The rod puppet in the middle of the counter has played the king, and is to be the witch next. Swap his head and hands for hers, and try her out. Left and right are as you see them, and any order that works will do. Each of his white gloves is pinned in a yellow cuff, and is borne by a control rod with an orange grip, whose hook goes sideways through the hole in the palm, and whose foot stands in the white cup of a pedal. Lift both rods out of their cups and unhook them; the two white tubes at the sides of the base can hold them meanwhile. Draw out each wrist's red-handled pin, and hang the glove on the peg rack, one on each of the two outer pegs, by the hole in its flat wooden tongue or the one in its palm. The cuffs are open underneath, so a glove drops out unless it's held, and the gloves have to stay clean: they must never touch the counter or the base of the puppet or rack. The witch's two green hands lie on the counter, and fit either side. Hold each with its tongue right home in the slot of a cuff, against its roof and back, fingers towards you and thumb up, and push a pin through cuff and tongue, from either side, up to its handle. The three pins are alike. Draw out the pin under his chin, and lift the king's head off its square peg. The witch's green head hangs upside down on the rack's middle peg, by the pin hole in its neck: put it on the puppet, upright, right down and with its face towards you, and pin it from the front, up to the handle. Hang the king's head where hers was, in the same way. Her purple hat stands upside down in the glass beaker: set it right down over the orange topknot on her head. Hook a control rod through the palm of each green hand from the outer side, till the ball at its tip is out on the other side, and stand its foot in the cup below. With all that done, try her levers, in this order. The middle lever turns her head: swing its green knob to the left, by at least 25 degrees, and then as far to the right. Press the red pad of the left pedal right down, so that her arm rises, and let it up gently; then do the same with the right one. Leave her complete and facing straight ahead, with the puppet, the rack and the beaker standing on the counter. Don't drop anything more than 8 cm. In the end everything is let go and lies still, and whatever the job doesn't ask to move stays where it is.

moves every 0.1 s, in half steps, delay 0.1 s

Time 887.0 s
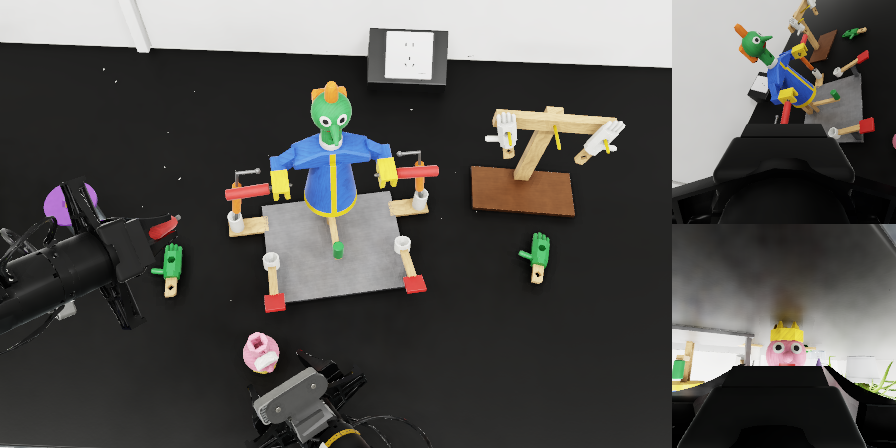C561 R487690301451549572418502442070 L460642330562543565532562429013

hold
R491506513
R483512526
R488512523
R491514525500502500500
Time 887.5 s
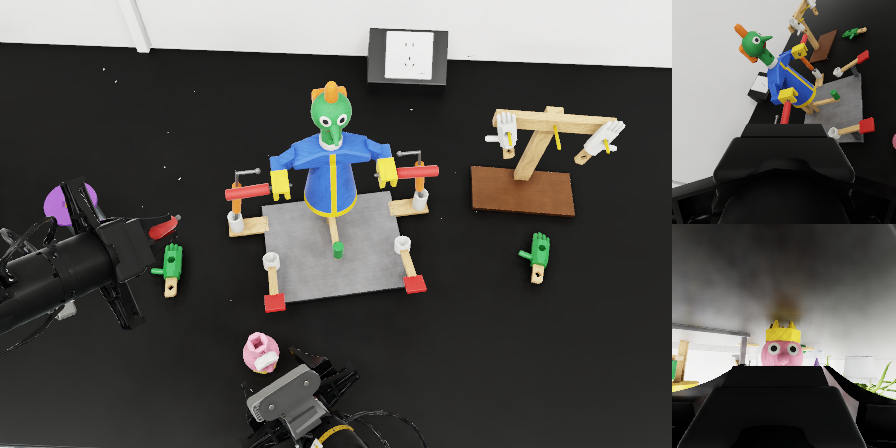C561 R485691303450549572419503441070 L460642330562543565532562429013

R493514527
R491512527
R498506520
R500504518
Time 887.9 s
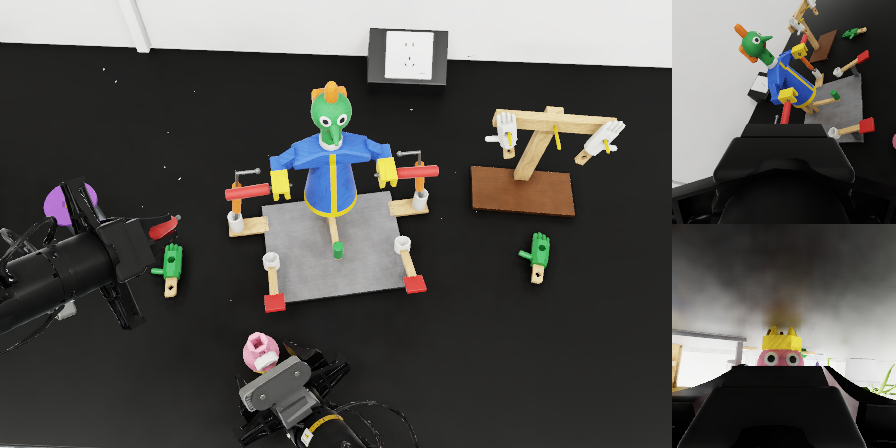C561 R482694306450549572419504441070 L460642330562543565532562429013

R498504518
R498506518
R498506518
R498506518
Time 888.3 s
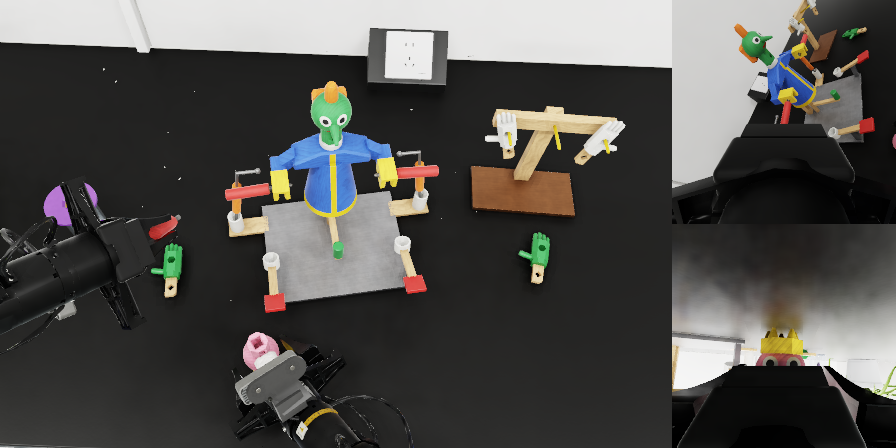C561 R481695308450548572419504442070 L460642330562543565532562429013

R500504516
R503502512
R505500508
R507498505
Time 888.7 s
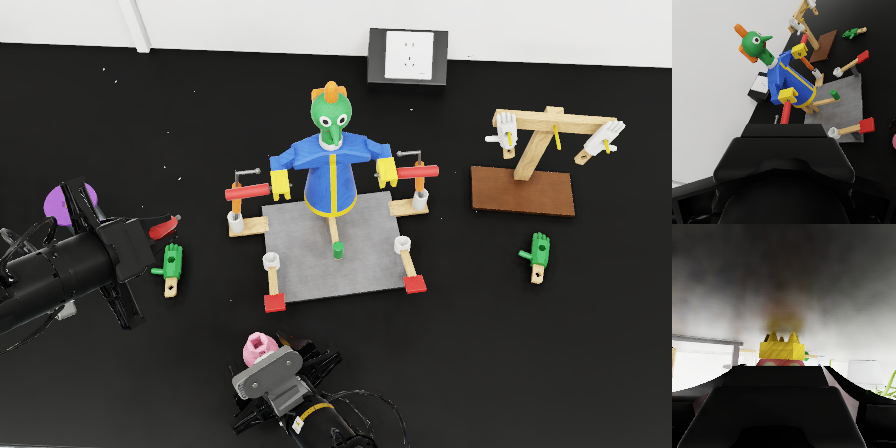C561 R480696310450548572419504442070 L460642330562543565532562429013

R506498503
R506498503
R506496503
R504496502
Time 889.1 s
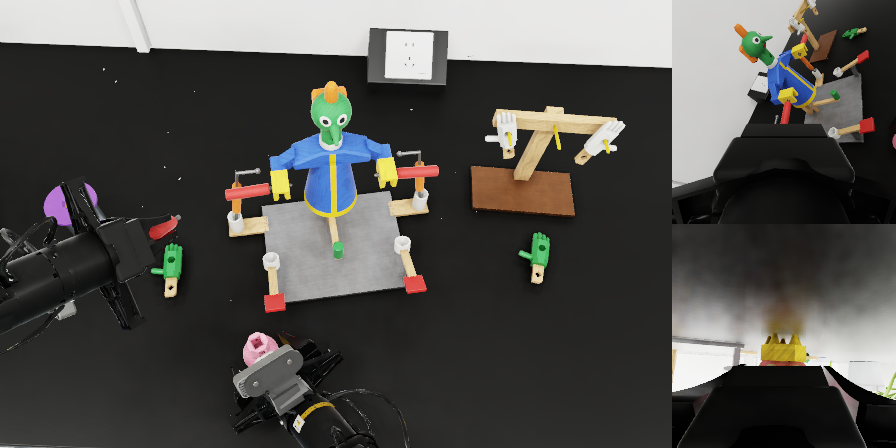C561 R480696310451549572419504442070 L460642330562543565532562429013

R502496502
R500494500
R500494500
R500496500
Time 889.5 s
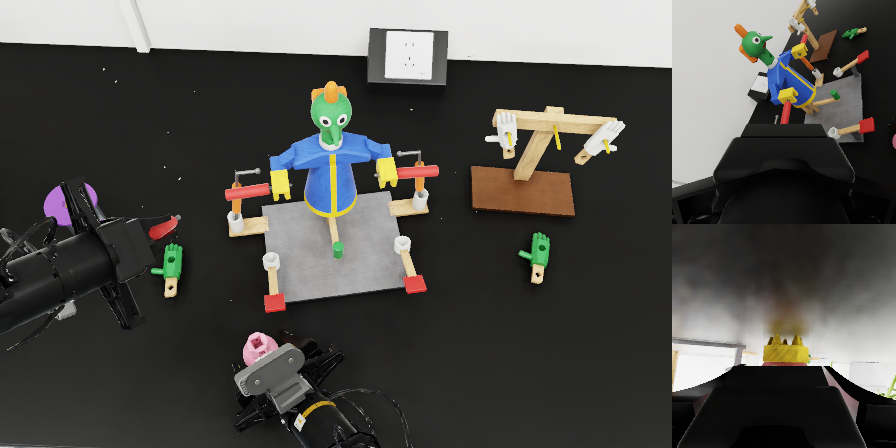C561 R481696310451549572419503442070 L460642330562543565532562429013

hold
hold
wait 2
R500500500500502502460
R500500500500502502460
